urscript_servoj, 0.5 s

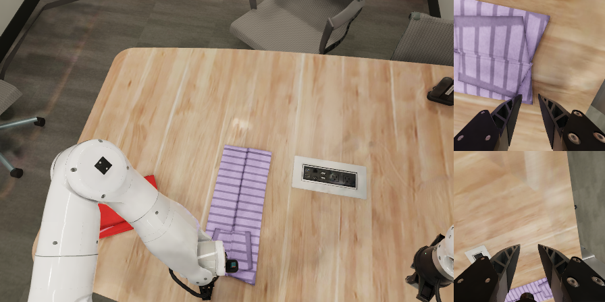R joints 83 -51 -118 -107 -124 -6 -52, 293 -439 236, 0 0 -100, -94 34 0, 33. L joints -16 -81 48 -123 -124 33 31, 211 32 38, 0 -1 -100, -97 -25 0, 28. Camera 90 -53 1054, 45 10 -89, 21 -98 0
servoj([1.4424, -0.8827, -2.0527, -1.8740, -2.1679, -0.1077, -0.9120]) # right
rq_move(153) # right
servoj([-0.2717, -1.4085, 0.8418, -2.1528, -2.1678, 0.5753, 0.5487]) # left
rq_move(167) # left

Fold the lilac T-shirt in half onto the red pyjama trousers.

rq_move(149) # right
servoj([-0.2324, -1.4240, 0.8620, -2.1235, -2.1429, 0.5583, 0.5528]) # left
rq_move(162) # left
